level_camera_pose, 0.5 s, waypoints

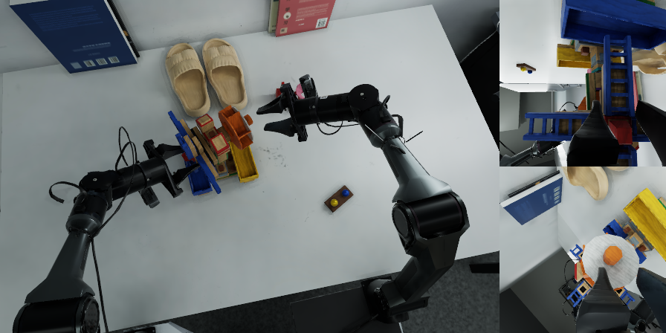R 40 728 338, -88 47 4, 37 74 -56, 39. L -143 774 256, 71 51 49, -54 -6 84, 46. Camera 930, 0 96 29, 100 0 0
R510682335412547504537574444039 L464694314571551549446494584046

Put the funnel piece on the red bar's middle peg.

R510682335412547505537574444040 L462690312571550549446494584047
